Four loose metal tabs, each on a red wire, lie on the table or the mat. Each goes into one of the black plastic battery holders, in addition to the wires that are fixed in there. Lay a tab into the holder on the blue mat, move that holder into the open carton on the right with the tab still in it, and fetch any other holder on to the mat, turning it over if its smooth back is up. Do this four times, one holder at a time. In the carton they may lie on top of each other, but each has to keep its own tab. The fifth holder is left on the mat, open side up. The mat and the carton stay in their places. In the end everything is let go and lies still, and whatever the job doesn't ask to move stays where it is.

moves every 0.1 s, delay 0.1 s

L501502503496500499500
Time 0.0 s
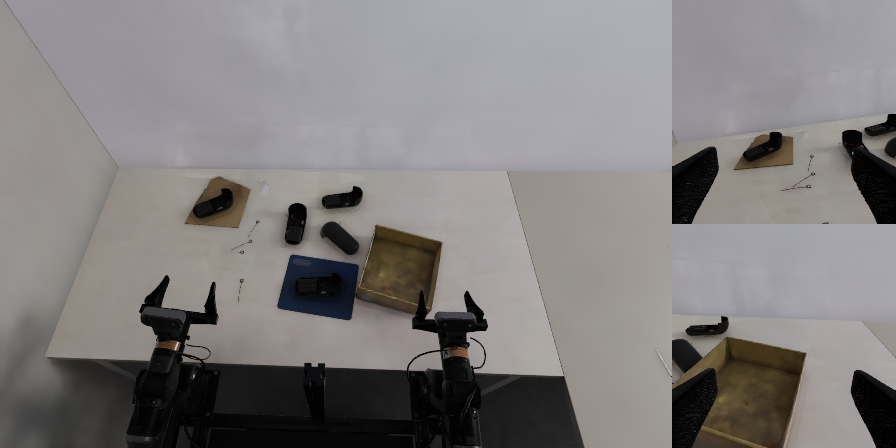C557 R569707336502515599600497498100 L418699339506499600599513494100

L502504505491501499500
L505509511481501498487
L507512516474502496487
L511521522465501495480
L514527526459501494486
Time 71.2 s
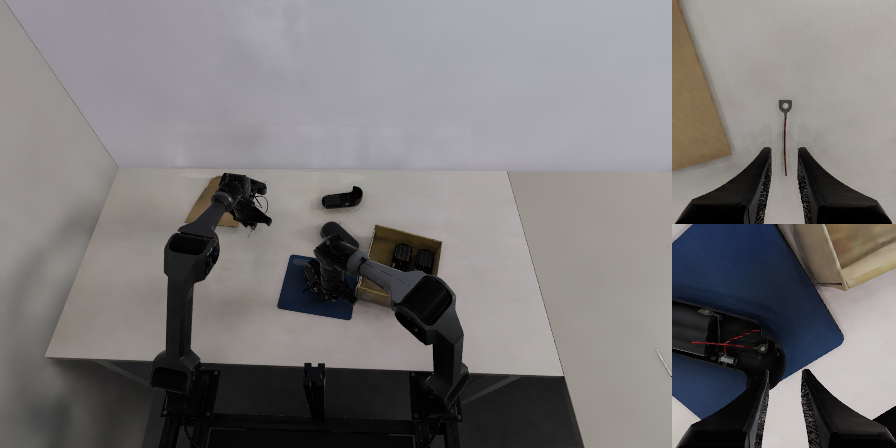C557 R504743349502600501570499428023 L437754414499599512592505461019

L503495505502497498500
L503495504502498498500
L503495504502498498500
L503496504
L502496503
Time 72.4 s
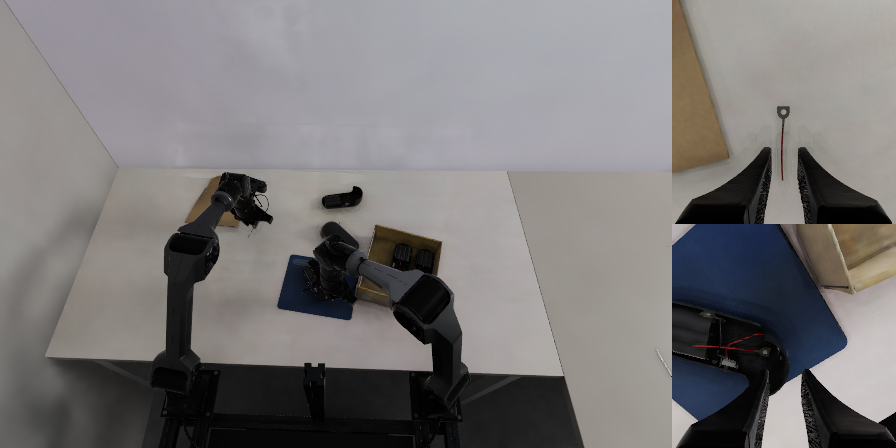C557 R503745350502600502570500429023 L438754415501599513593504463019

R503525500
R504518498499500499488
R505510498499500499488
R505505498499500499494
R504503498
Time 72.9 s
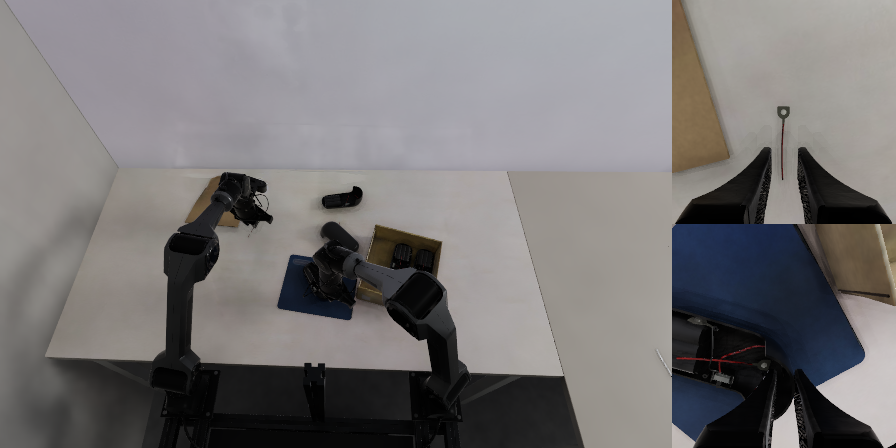C557 R503751350501600502572500430012 L438753415501599514593504463019

R505503497
R505503498
R504502498
R503501499
R502501500500501500495
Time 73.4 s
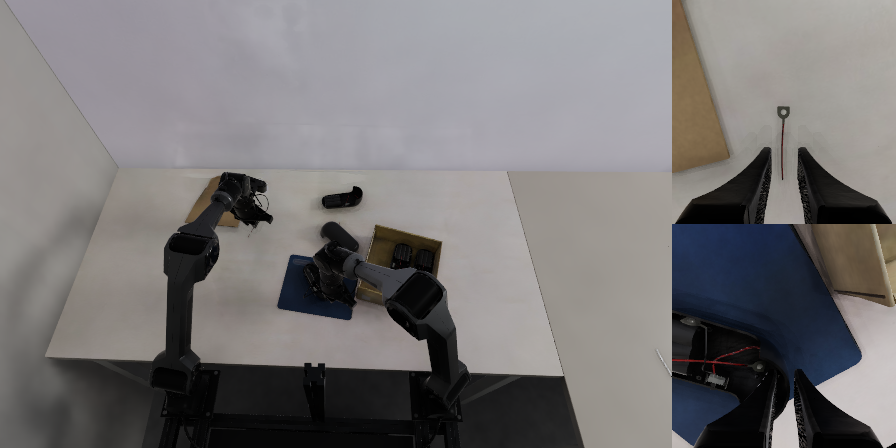C557 R504751350502600501572499430012 L438753415501599514593504463019

R501500500500501500495
R501500501500500500492
R500499500500500500494
R500499500500500500495
R500500501500500500495
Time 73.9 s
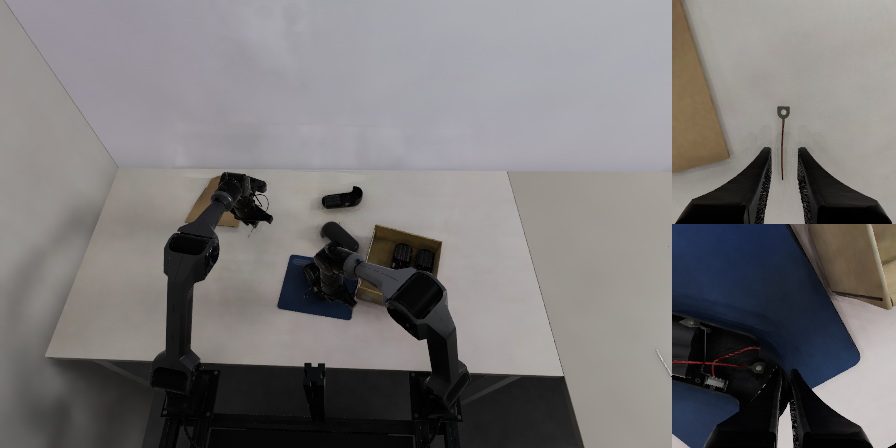C557 R504751350502600501571499430005 L438753415501599514593504463019

R502494502500500501495
R504488503
R507478505
R510468505
R508467505
R505470504
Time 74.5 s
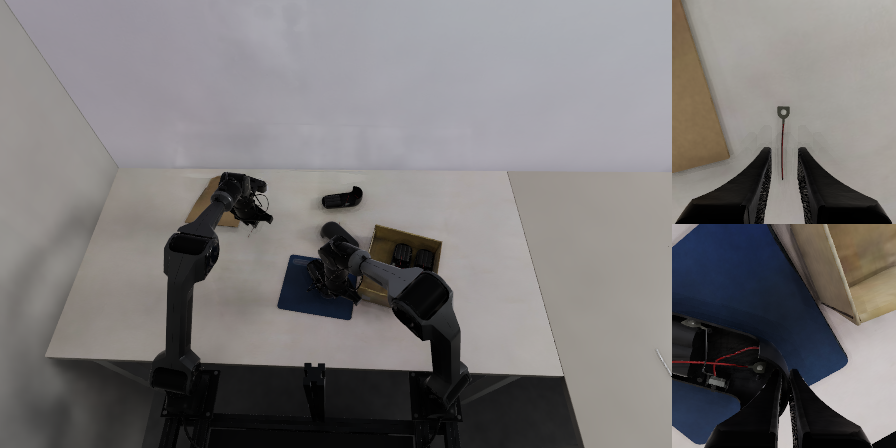C557 R508745352502600501571499430005 L438753415501599514593504463019

R502481502
R499488500
R498491500
R497492500
R497492500
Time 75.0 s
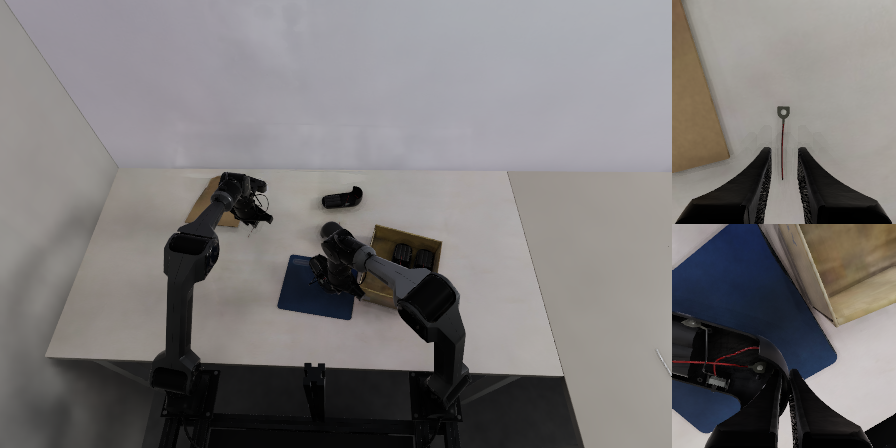C557 R509742352503600500571498430005 L438753415501599514593504463019

R497492501
R497494500
R498496500
R499498499
hold
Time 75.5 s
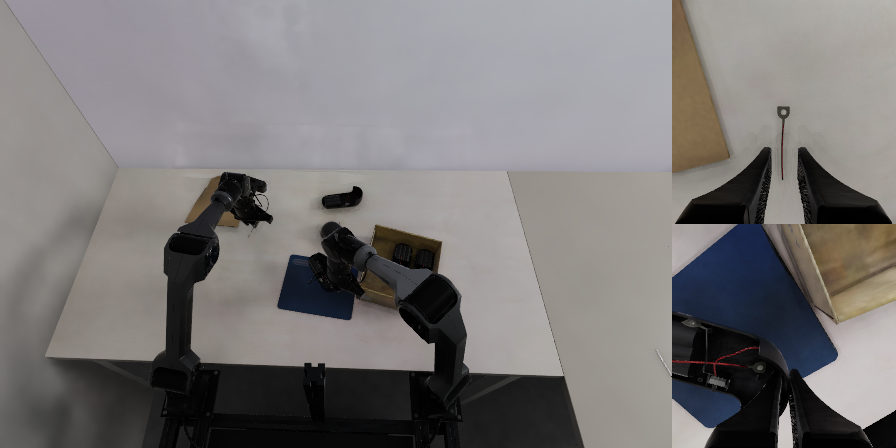C557 R508740352502600501572499430005 L438753415501599514593504463019

hold
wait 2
R505496503501504500496
R510491506502509501496
R523480513504518503496
R535472519505527505496
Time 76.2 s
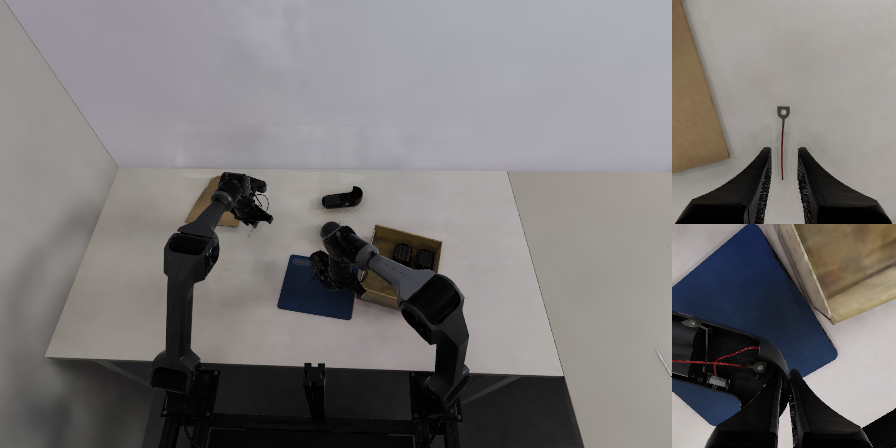C557 R510737354500600504567503426005 L438753415501599514593504463019

R547464524507535506496
R553461526508539507496
R550465523507537507496
R544470520506533506496
R537489516502528504496
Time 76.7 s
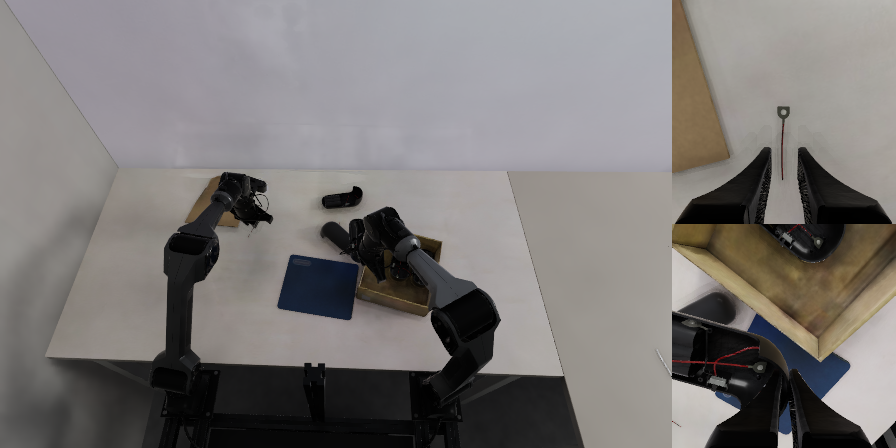C557 R529721364495598518524518405005 L438753415501599514593504463019

R533504515500526502496
R522524511496518500496
R512539505492510498496
R506552502489504496496
R503557500489502496496
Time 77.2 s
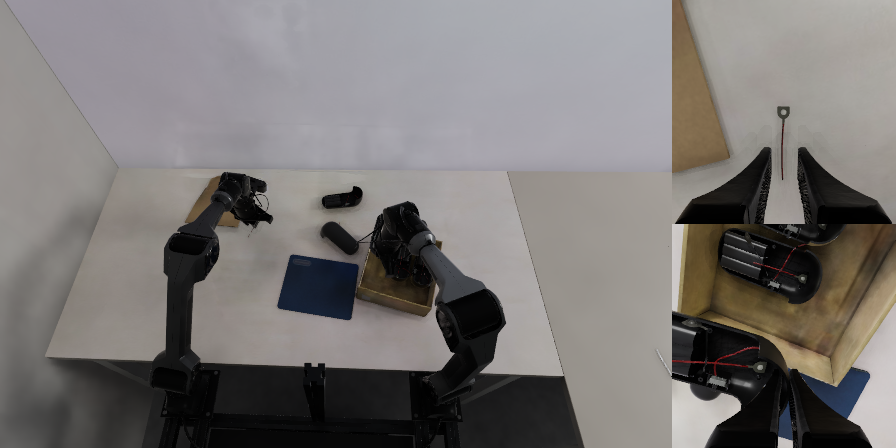C557 R537727367499599513503513401005 L438753415501599514593504463019

R502556500489502496496
R502555500490502496496
R502546500492502497496
R502537499495502498496
R502527499497501499496
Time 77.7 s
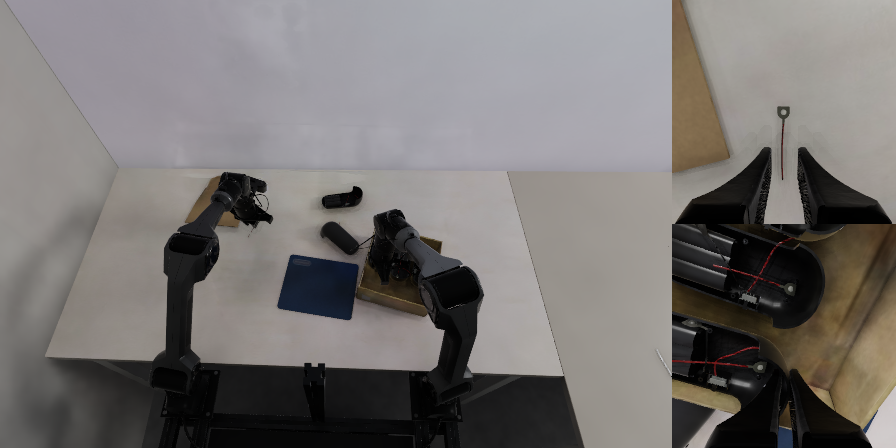C557 R537745367503600501502501400005 L438753415501599514593504463019

R502522498
R502516498
R502512498
R502509498
R502509498
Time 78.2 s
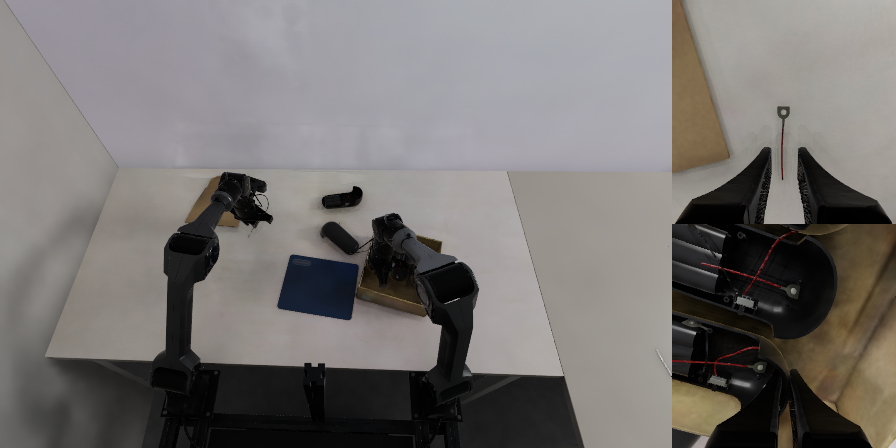C557 R537748367503600501502501400005 L438753415501599514593504463019

R502509497
R502507498
R501504499
hold
hold
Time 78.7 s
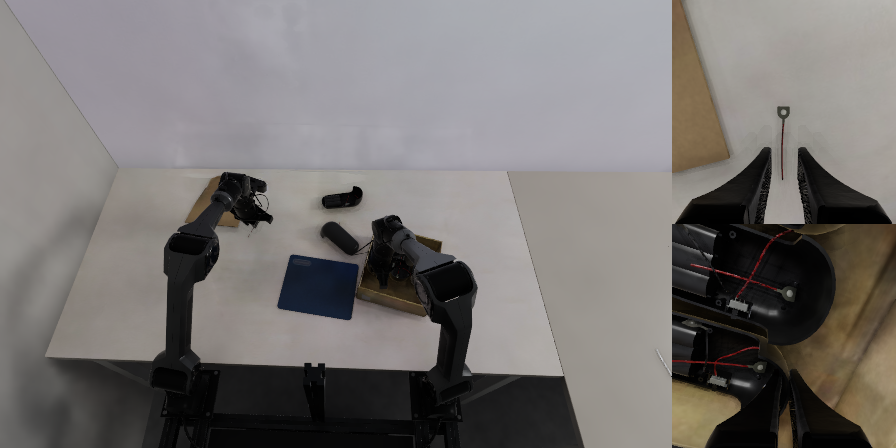C557 R537750367504600499502499400005 L438753415501599514593504463019

R501501500500501500514
R501501499500501500505
R501500499500501500509
R500499499500500500505
R500490500
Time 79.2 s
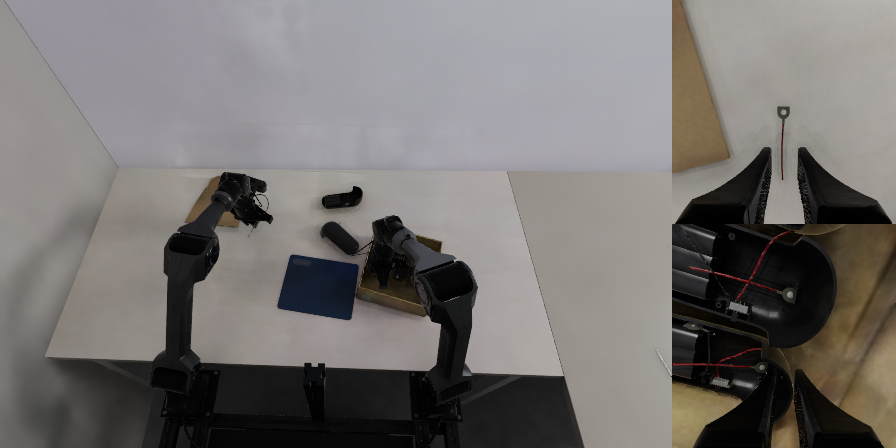C557 R537751367504600500501500400016 L438753415501599514593504463019

R500483500
R499468507502494500500
R497455516506489501500
R494460534511477501500
R493471546515468500500
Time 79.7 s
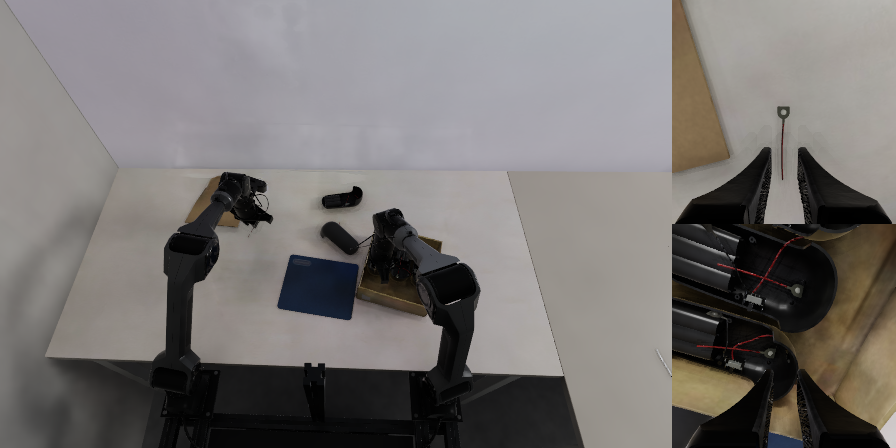C557 R536742371502600504509504401016 L438753415501599514593504463019

R493483556519460497500
R493491562520457495500
R493493567522455492506
R492492568522455490506
R492491568523456488505
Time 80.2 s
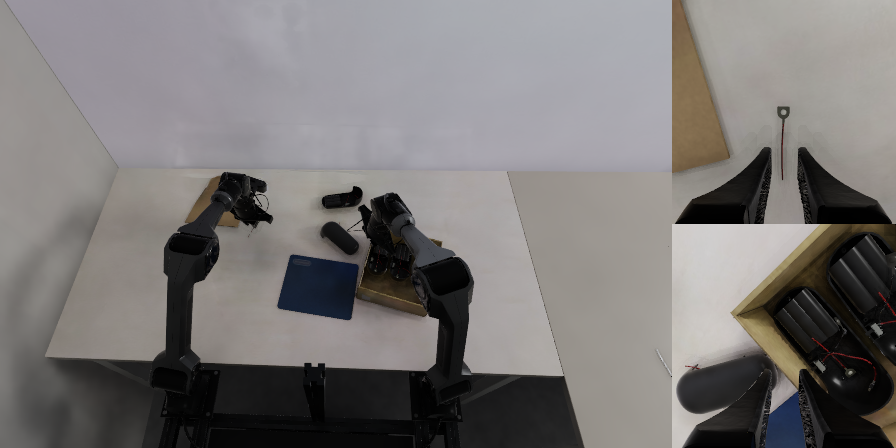C557 R533739395497596527561523424021 L438753415501599514593504463019

R492490568524457486500
R492489567524458484500
R491489567524458482500
R491488566525460479500
R491487566526461478500
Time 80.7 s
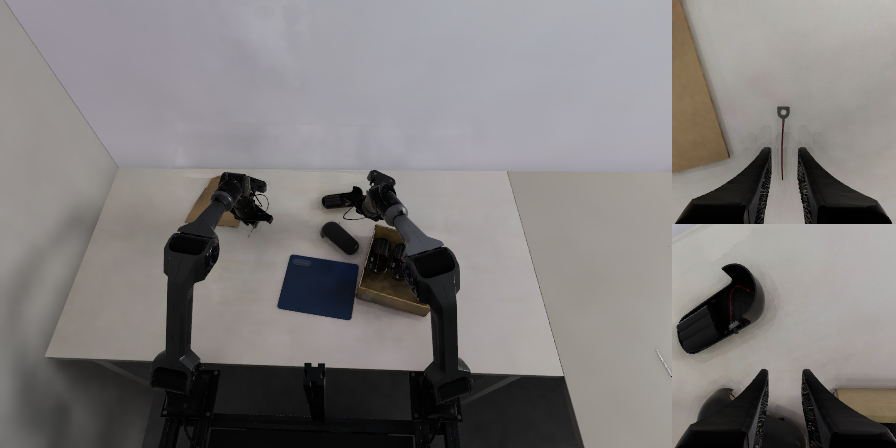C557 R529739422492586550595522478023 L438753415501599514593504463019

R491494561524466479505
R492500557521471481505
R494506541515482487500
R496508527509490493500
R498501515506496497500
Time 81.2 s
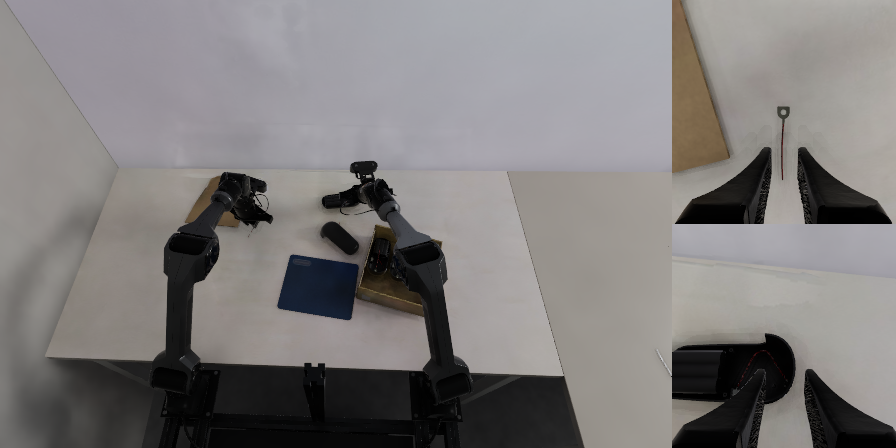C557 R526745440488577563599504514028 L438753415501599514593504463019

R498492510505497498500
R498486509505498499500
R498485508505498499500
R498486507505498499500
R499487507505498499500
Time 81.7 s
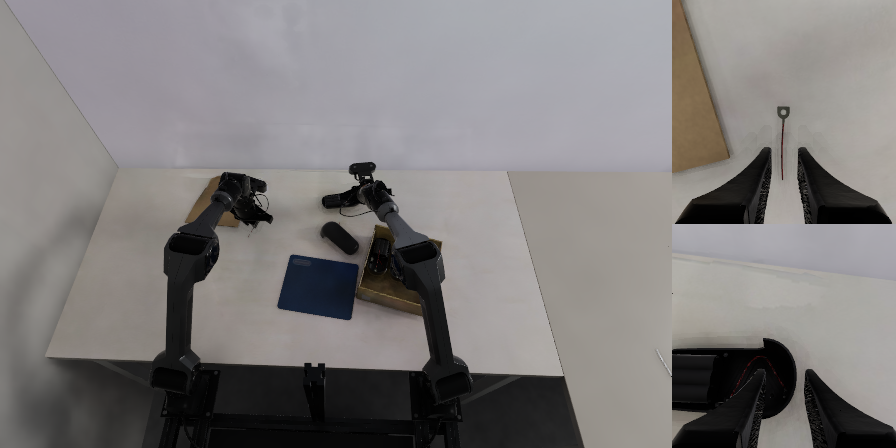C557 R526746441488576564599503515028 L438753415501599514593504463019

R499489506504498499500
R499491504503499499500
R499493502
R500496501
R499496500
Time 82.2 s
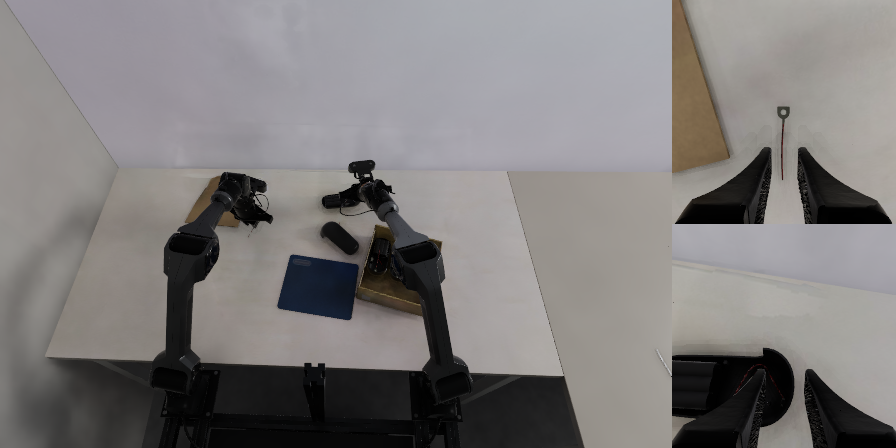C557 R526744442488575566599501517028 L438753415501599514593504463019

R498497500
R499498500
hold
hold
hold
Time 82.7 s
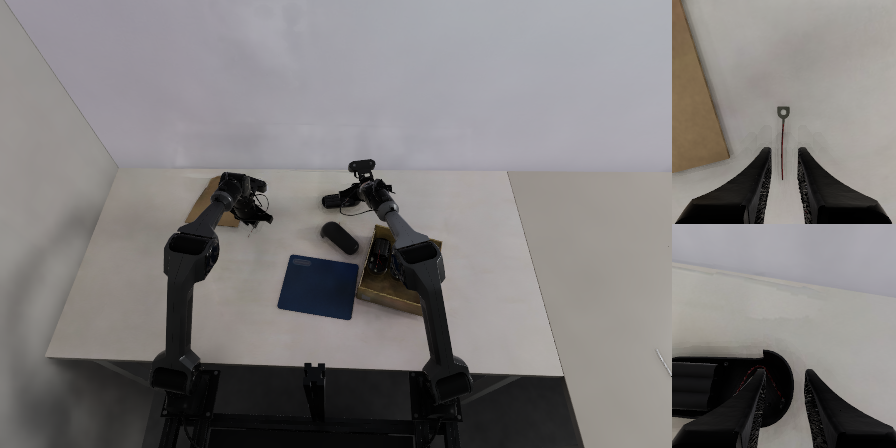C557 R526743443488574566599501517028 L438753415501599514593504463019

hold
R500506501500502500500
R502512503500504500500
R501517505
R499523505
R498522502498500500488
R498516500498499500488
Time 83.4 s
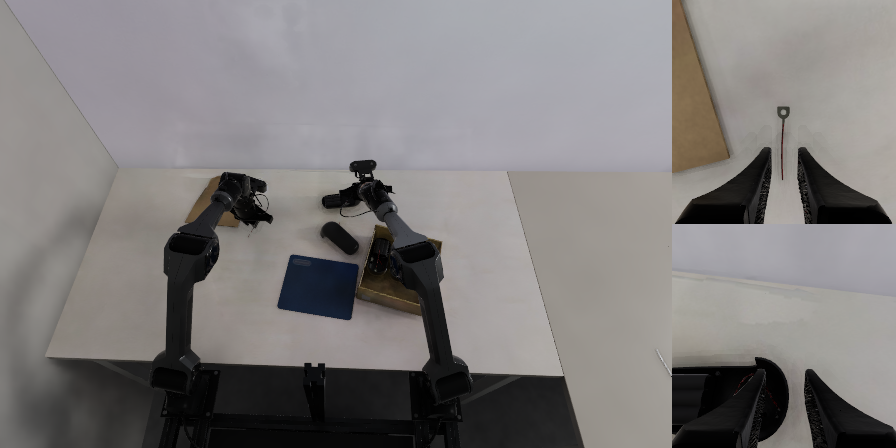C557 R527747444490573567599501513023 L438753415501599514593504463019

R499510499499499499493
R498507500
R498507499
R499508499
R499507499498499500492
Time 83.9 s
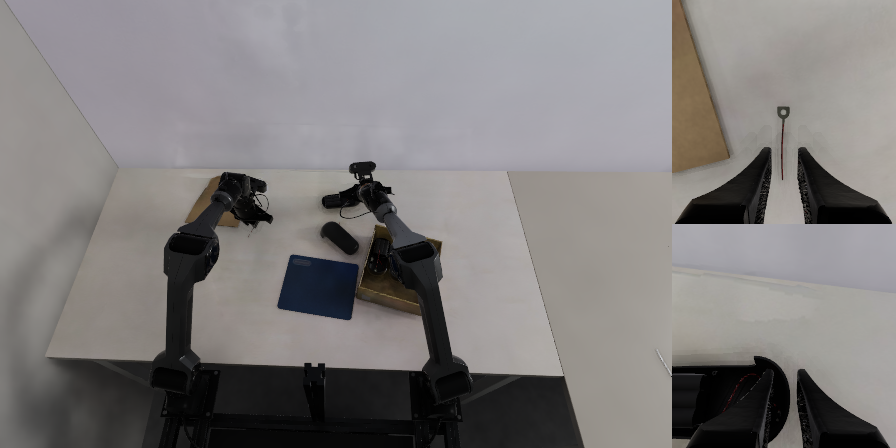C557 R527748445490573567599501513016 L438753415501599514593504463019

R499505499499500500492
R499503499499500500488
R500502498499500500490
R499496496499500500490
R498491494499500501491
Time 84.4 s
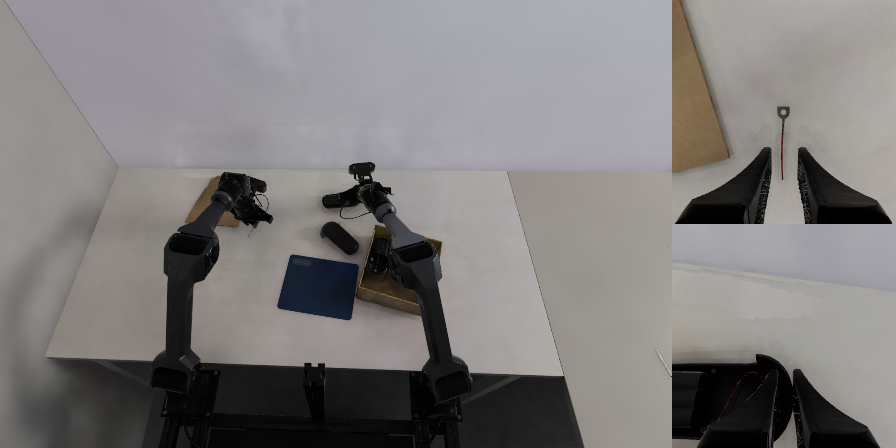C557 R526748445490573567599500514010 L438753415501599514593504463019

R496480491
R495469487
R496467488
R496471490
R498483493
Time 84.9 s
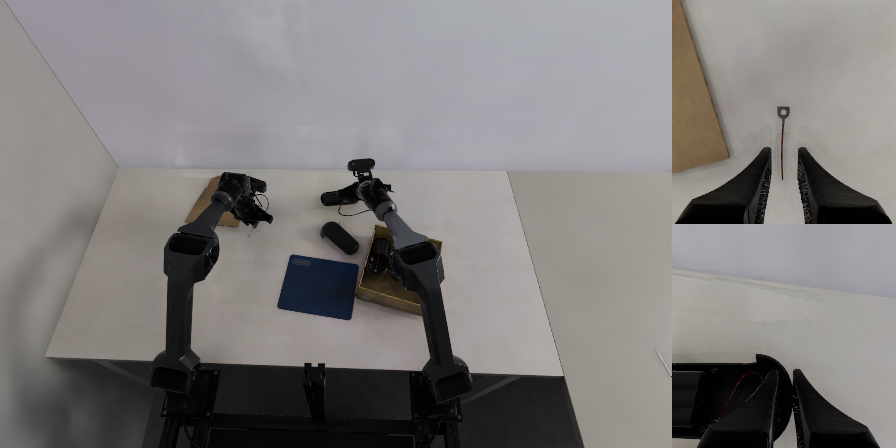C557 R524739442490573567599501514010 L438753415501599514593504463019

R500493494
R502497496
R502498496
R502496497
R502496497
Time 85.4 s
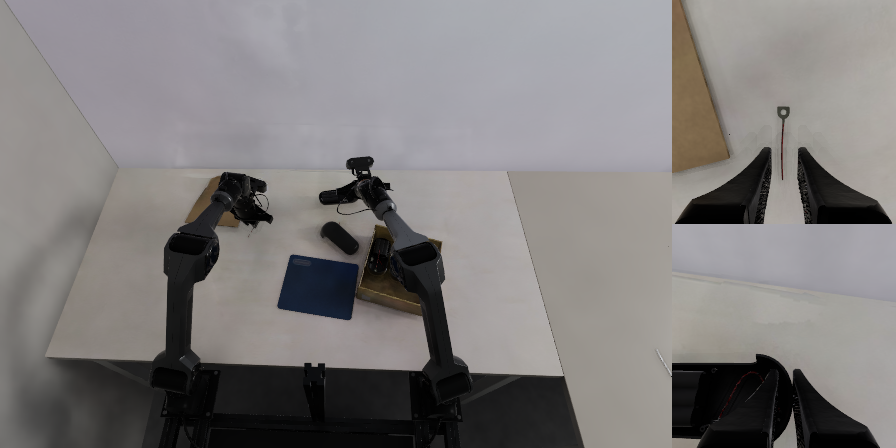C557 R524739441490574567599501514010 L438753415501599514593504463019

R502496498
R501497499
hold
hold
hold
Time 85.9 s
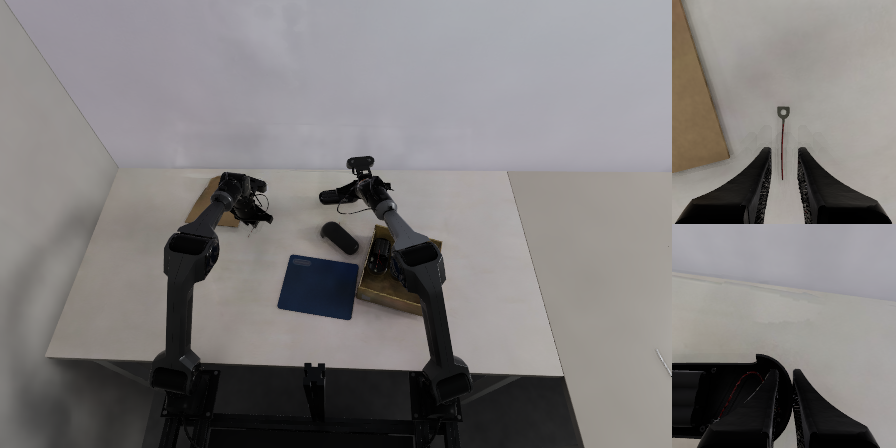C557 R524738441490574567599501514010 L438753415501599514593504463019

hold
R500492499
R500484498499499499491
R493481485496491498491
R486480474494483497491
R479488462493475497491
R475500453492471497491
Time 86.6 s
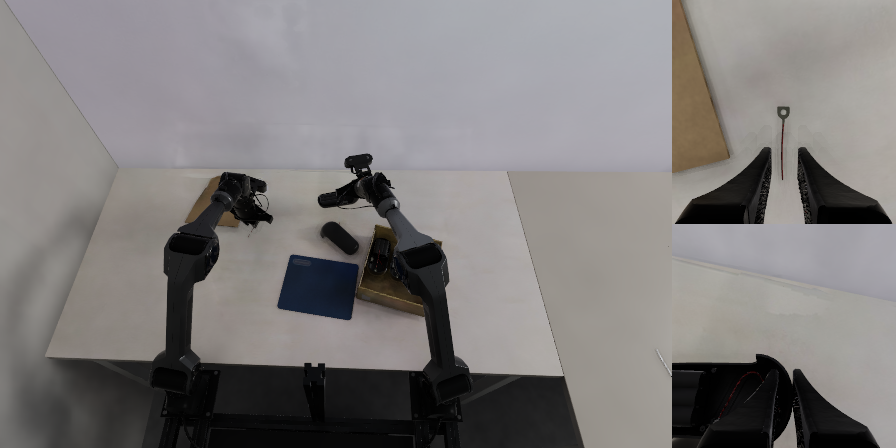C557 R521731433482578560596500528010 L438753415501599514593504463019

R472510445492467498491
R469513439493464499491
R466512436496462502491
R464510435498462504491
R464510436501464506491
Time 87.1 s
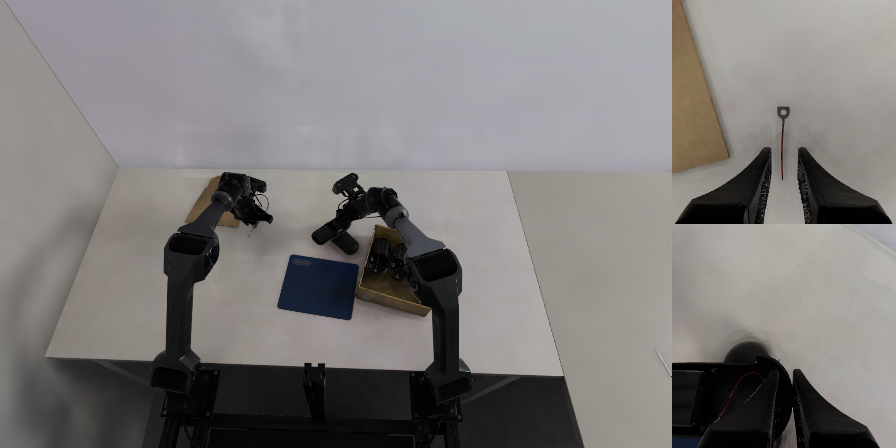C557 R509735409457583537571506570009 L438753415501599514593504463019

R464510436504465507491
R466509441505469508491
R469509447507473508491
R475515458506479507491
R480522466506484506491
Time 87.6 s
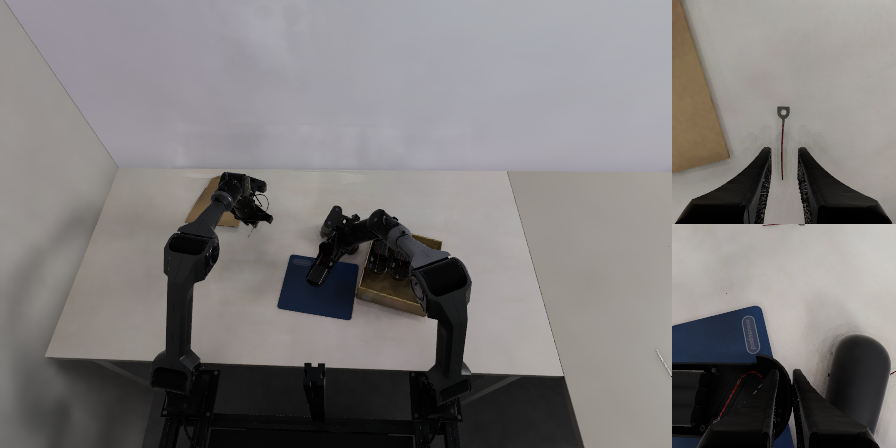C557 R495739385437575518535507593009 L438753415501599514593504463019

R488526481504491504491
R494527492502496502491
R497525499
R499523499
R499516499
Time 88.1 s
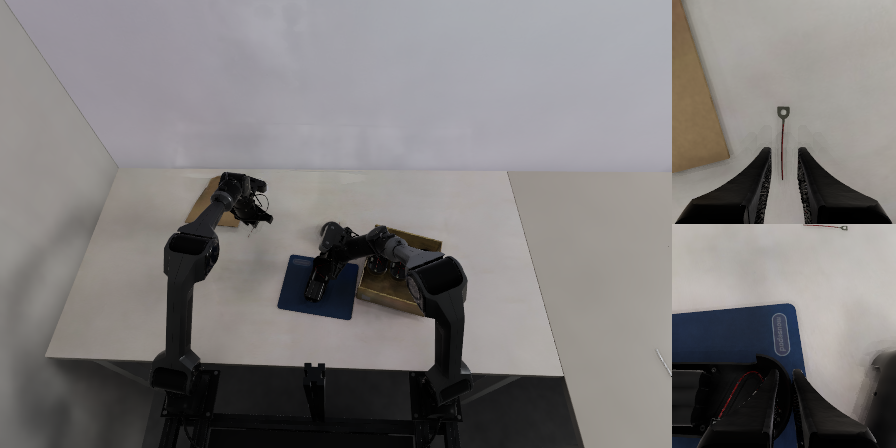C557 R493746381432572517528503596009 L438753415501599514593504463019

R499511498
R499508498
R499508497
R499508497
R499508497
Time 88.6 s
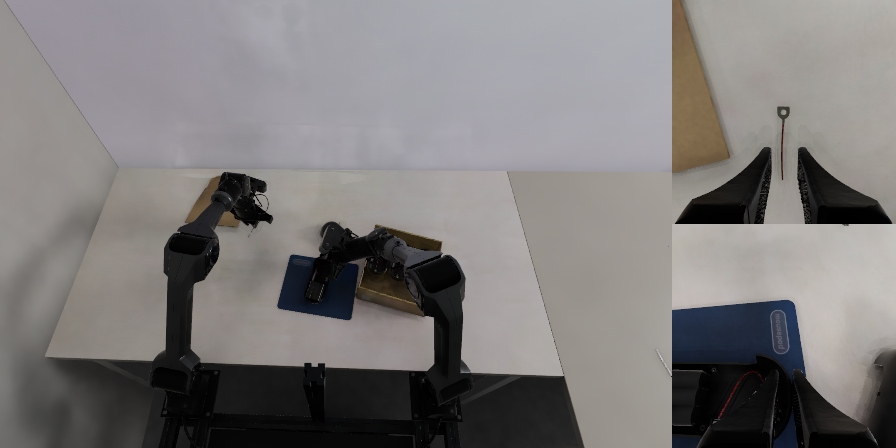C557 R493747381432572517528503596009 L438753415501599514593504463019

R499507498
R500504498
R500502499
R500502499
R500502499
R500502499
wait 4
R500501499500500499514 L500507501
L499515502
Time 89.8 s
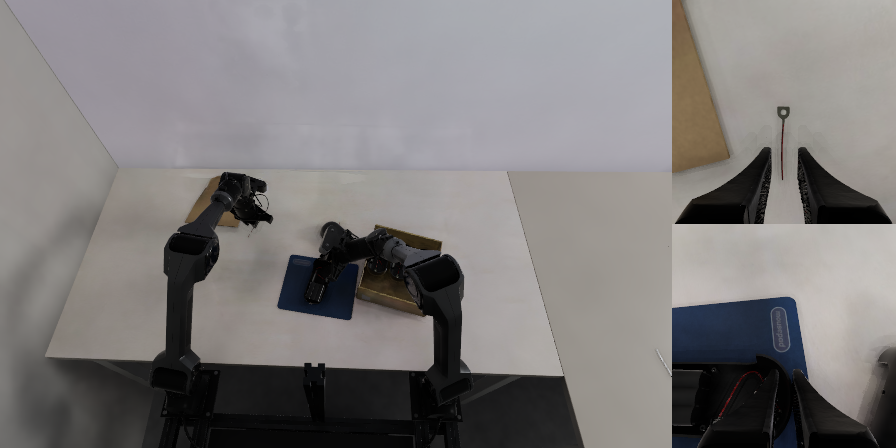C557 R493748380433572517528504596011 L438753415501599514593504463019

R500500500500500500510 L499521503
R501497501 L499526501
R501489502 L499526499
R501482502 L499522498
R510470505500501499500 L499516498
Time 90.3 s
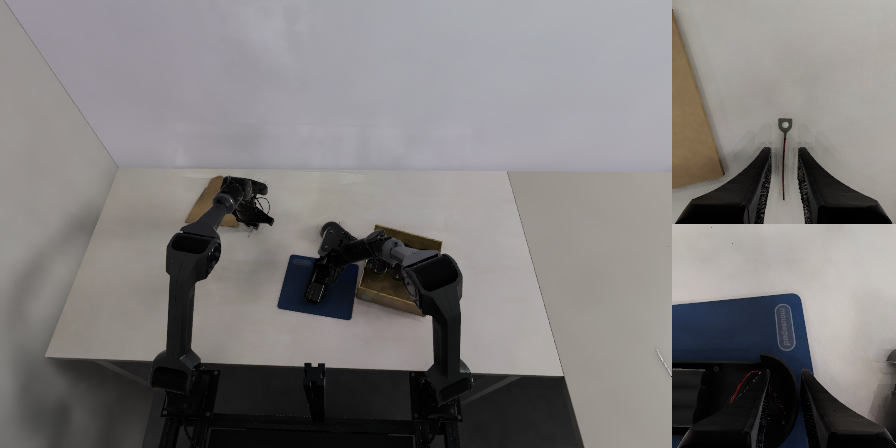C557 R492749379433573516528505596022 L438759416501599515593504463019

R519460509499502499500 L499511498
R535456516498505496500 L499508498
R548457519497507494500 L499508497
R557459522496510490500 L499508497
R562461522496512487500 L499508497
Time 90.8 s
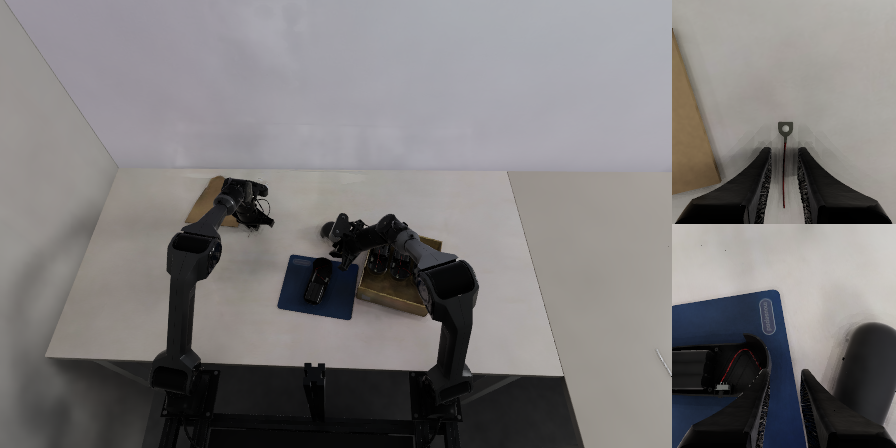C557 R506736385439578516535508593022 L438760416501599515593505463019

R558465520497512486500 L499506498
R553469518498512486500 L499505498
R540475513499509489500 L499505498
R530480510500507492500 L499505498
R518485506501504495500 L499504499
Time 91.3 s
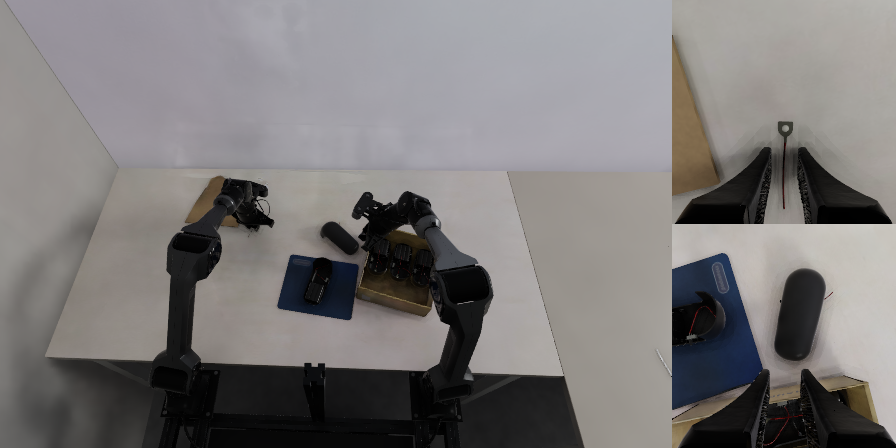C557 R524727391456588519550506587022 L438760416501599515593504463019

R510488504502502498500 L500504498
R505489504503501499500 L500504498
R504489504503501500500 L500504499
R504490504 L500504499
R504490503 L500504499
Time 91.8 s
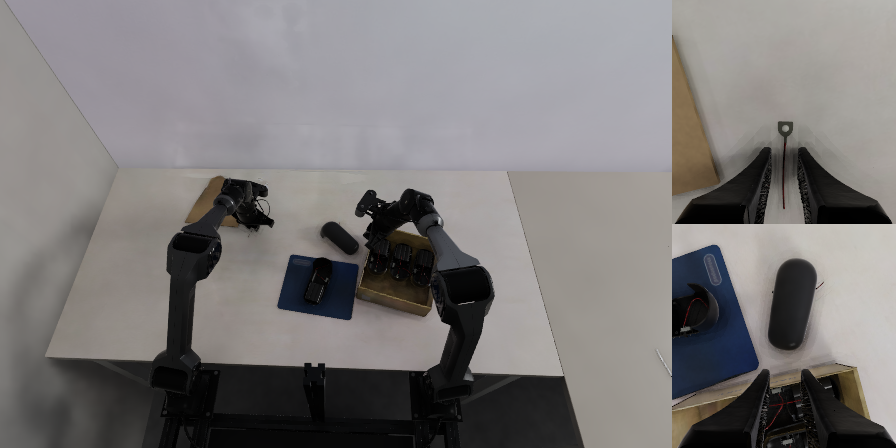C557 R526727391458589520551505586022 L438760416501599515593504463019

R503491503 L500504499
R502494502 L500504499
R501497501 L500504499
L500504499
L499504499
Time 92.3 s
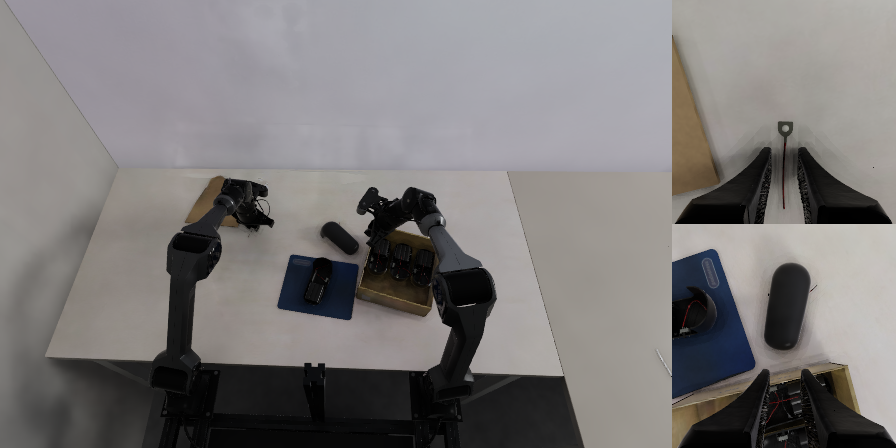C557 R527724392458588521551503586022 L438760416501599515593504463019

L500504499
L500504499
L499503499499501500491
L500503499499501500491
L499503499499501500486
L498503499499500501490
L497503499
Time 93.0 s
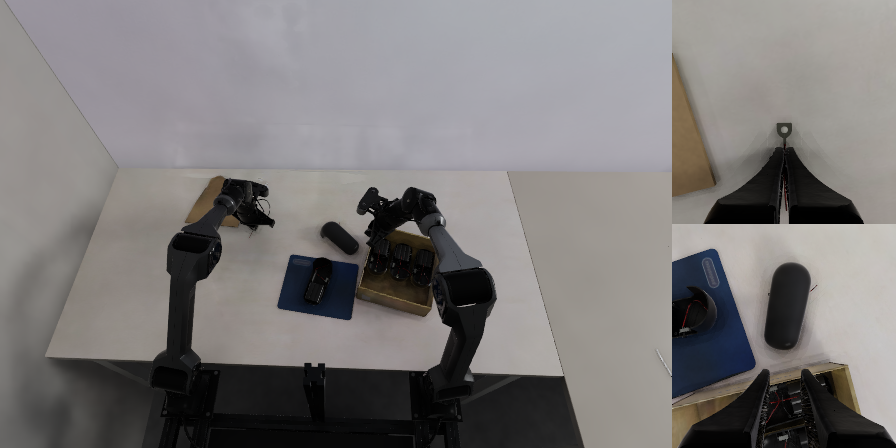C557 R527724392458588521551503586022 L439760416503599515593503463000

L497503499
L499497497
L501491496
L504479493
L508468490
L508464491
L509461494
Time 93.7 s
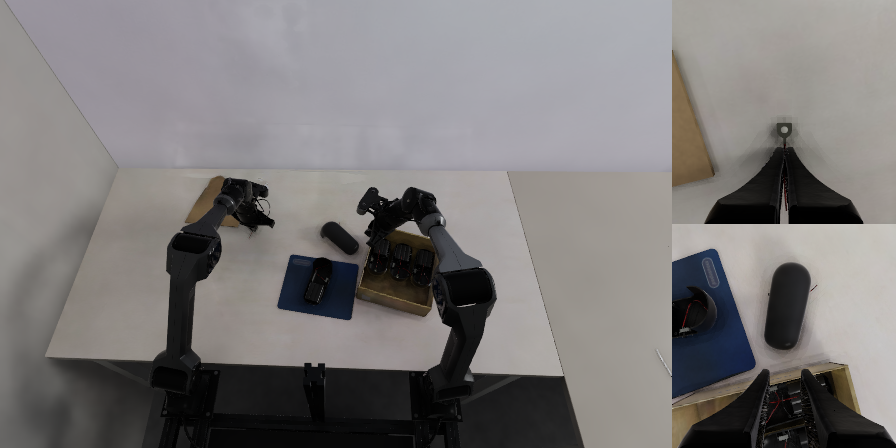C557 R527724392458588521551503586022 L439758414502599512593503463000

L507469498
L504475501
L503479503503500500500
L503480503503500500500
L503480504503500500500
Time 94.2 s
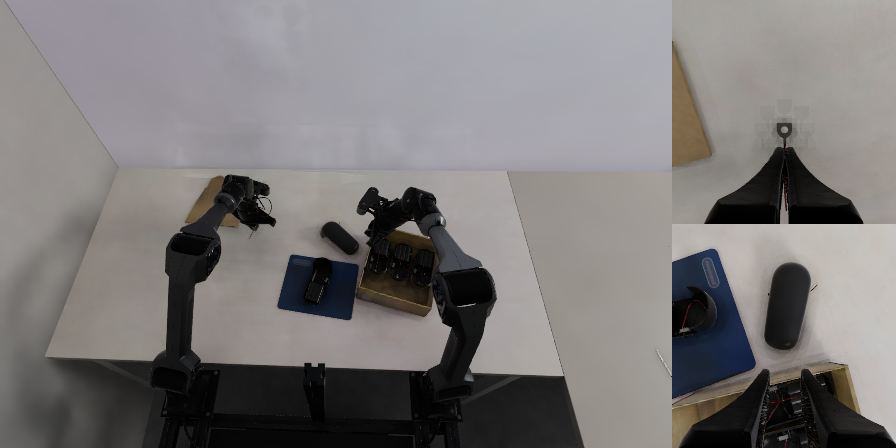C557 R527724392458588521551503586022 L440754413502599511593502463000

L503483503503501500500
L502489502
L501496500
hold
hold
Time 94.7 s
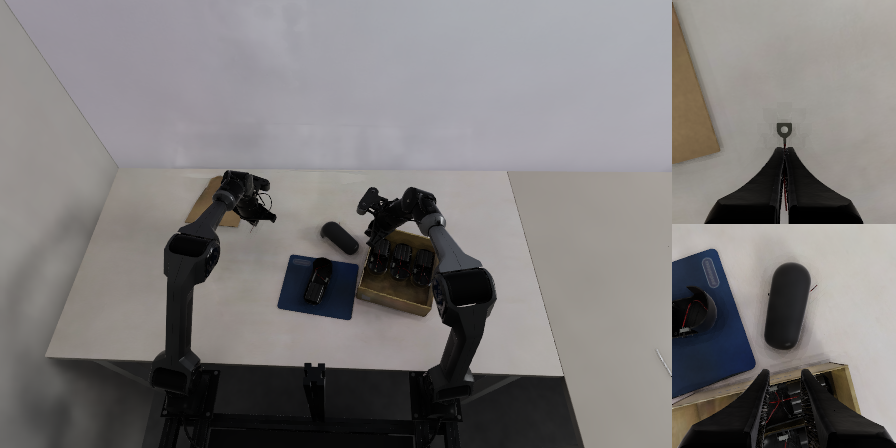C557 R527724392458588521551503586022 L441750414502599514593503463000

hold
L506499495499499500500
L513498489
L528496477497498501500
L540495467496497501500
L553493457495496501500
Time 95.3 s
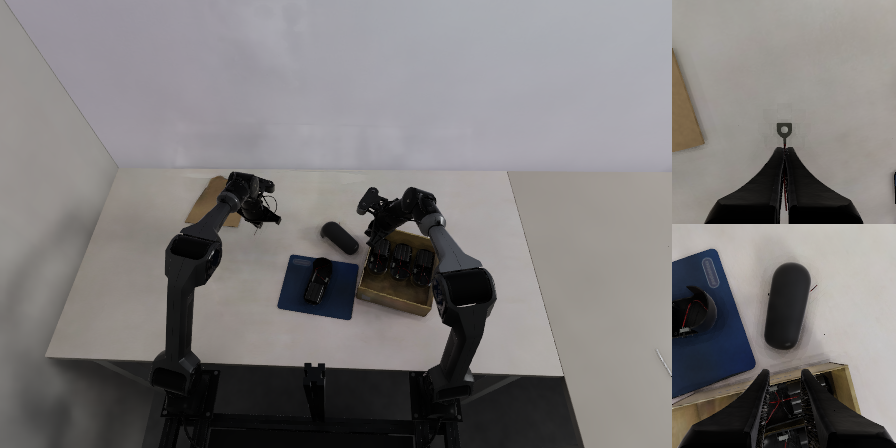C557 R527724392458588521551503586022 L448748408501599512593504464000

L560491451495496501500
L563490448497496501500
L563490447498496501500
L560491449499496501500
L556492452499497501500
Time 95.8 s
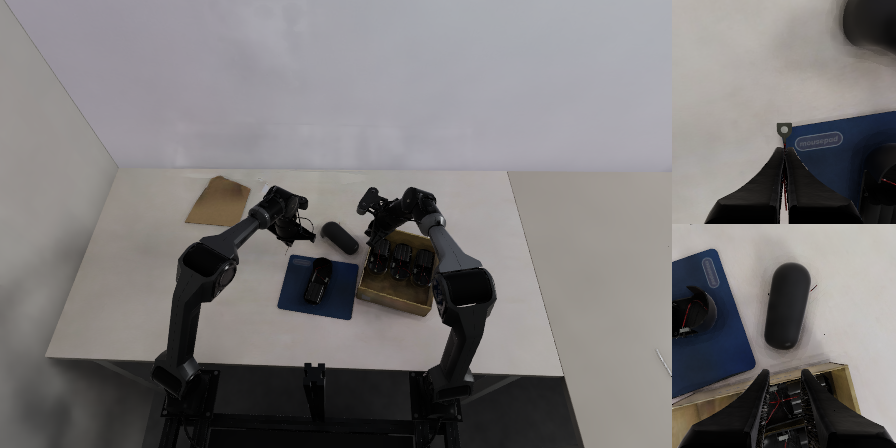C557 R527724392458588521551503586022 L475743388500600509594503467000

L548495458500497500500
L542498463
L531512473
L522526481499498501500
L511533490
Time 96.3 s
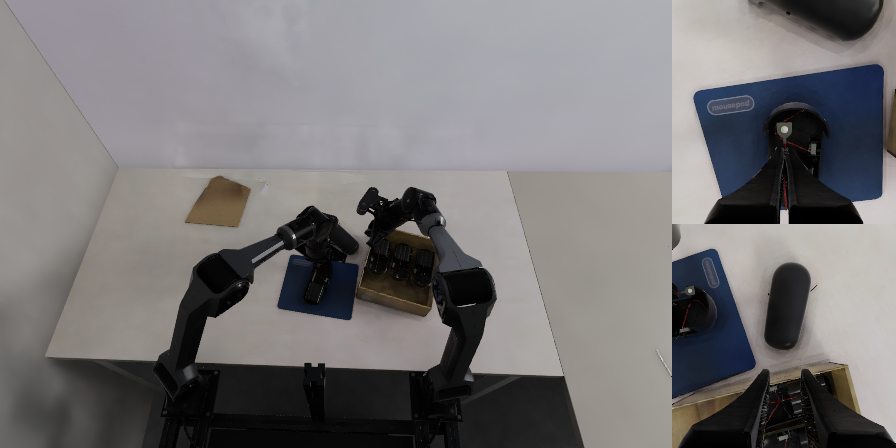C557 R527724392458588521551503586022 L492742373499600509595503468000

L504536497
L501530500
L500524501
L500516501
L500511501
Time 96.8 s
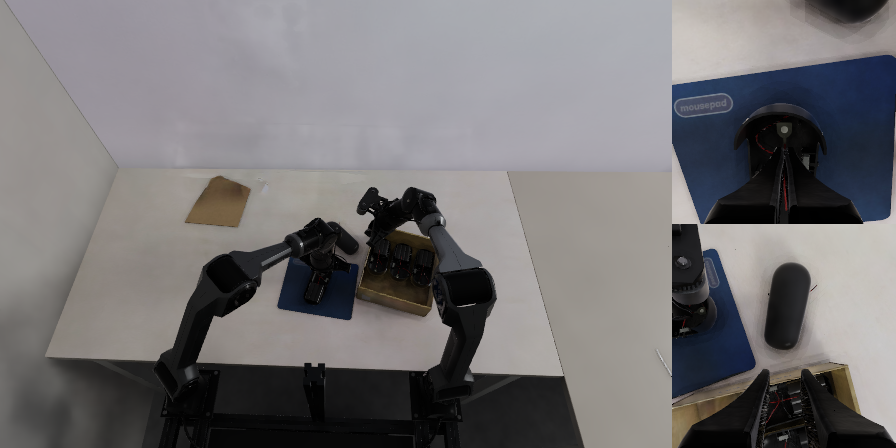C557 R527724392458588521551503586022 L493751372498600509595504469000

L500509501
L499508501
L499508501
L499508501
L499507500
L499504500
